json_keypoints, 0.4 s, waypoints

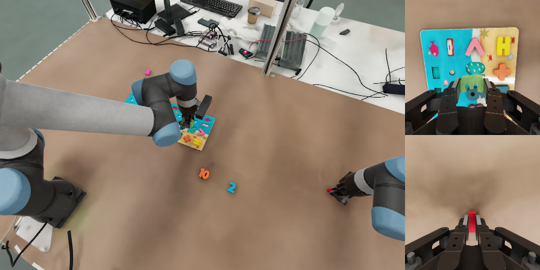R 493 -398 24, 0 0 -100, -98 19 0, 9. L 504 229 68, 1 0 -100, -100 -4 -1, 33. Camera 156 -2 760, 40 20 -89, 44 -90 0
{"right": {"points": [492.9, -397.6, 144.3, 507.2, -400.3, 24.3, 478.5, -394.9, 24.3]}, "left": {"points": [502.9, 229.2, 187.8, 477.6, 228.0, 67.6, 530.2, 229.9, 68.0]}}

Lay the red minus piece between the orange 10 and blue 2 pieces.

{"right": {"points": [492.7, -397.6, 148.3, 502.6, -399.5, 28.3, 482.8, -395.7, 28.3]}, "left": {"points": [513.9, 106.9, 176.3, 504.1, 107.1, 56.3, 524.1, 107.4, 56.4]}}
